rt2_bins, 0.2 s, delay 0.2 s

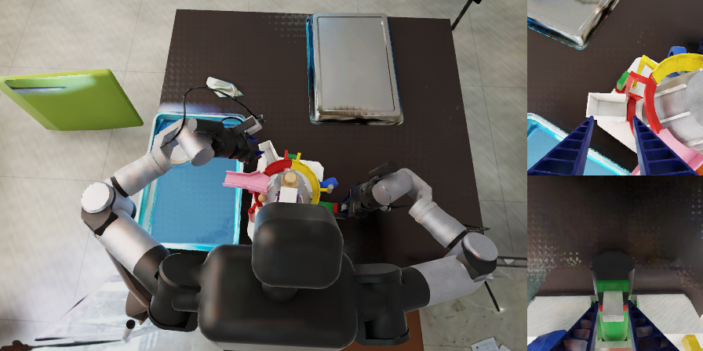R 318 -236 87, 3 27 -96, -100 10 -1, 32. L 453 67 282, 33 -62 -71, -88 -48 1, 44. Camera -47 22 1341, 35 2 -94, 4 -100 -1

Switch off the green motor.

0 128 128 128 128 128 128 174 128 128 128 127 128 128 146
